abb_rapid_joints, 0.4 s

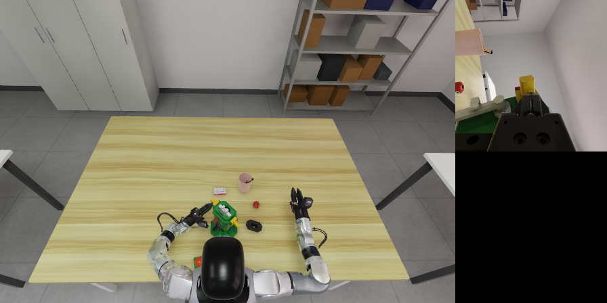R joints -10 -78 21 2 100 -21 5, 375 -322 261, 100 1 8, -4 94 34, 20. L joints -43 44 -61 36 47 -30 58, 345 59 172, 51 -80 32, -24 23 94, 0. Camera -130 5 1116, 65 -2 -76, 0 -100 3
T_ROB_R: MoveAbsJ [-9.9,-78.3,20.9,2.4,100.4,-20.6,5.1], vmax, fine, tool0;
T_ROB_R: g_MoveTo 19.9;
T_ROB_L: MoveAbsJ [-43.1,44.4,-61.2,36.2,47.0,-30.4,58.2], vmax, fine, tool0;
T_ROB_L: g_MoveTo 0.0;

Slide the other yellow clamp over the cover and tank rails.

T_ROB_R: g_MoveTo 19.3;
T_ROB_L: MoveAbsJ [-43.6,43.9,-61.6,36.0,46.8,-30.2,57.7], vmax, fine, tool0;
